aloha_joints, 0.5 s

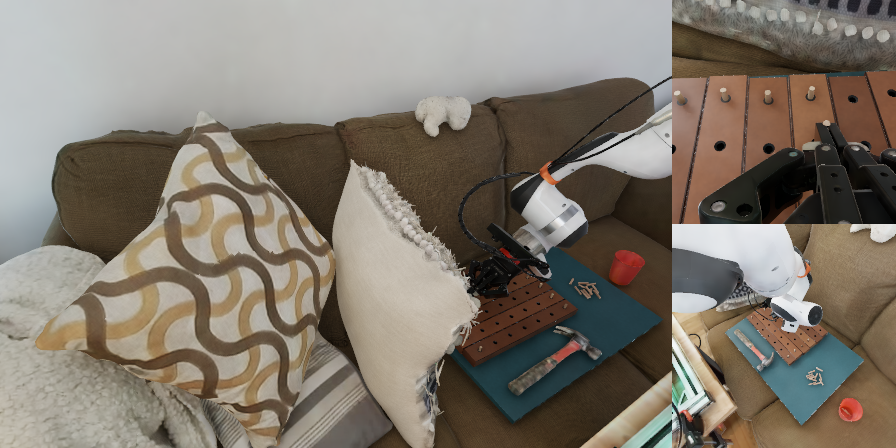R joints -39 75 27 -100 35 142 30, 509 74 100, 0 81 -59, 100 0 0, 4. Camera 1 733 880, 70 -37 -60, -43 -90 5
[-0.680, 1.314, 0.471, -1.754, 0.613, 2.476, 0.528, 0.04]

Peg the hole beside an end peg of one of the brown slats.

[-0.676, 1.323, 0.467, -1.750, 0.616, 2.479, 0.522, 0.00]
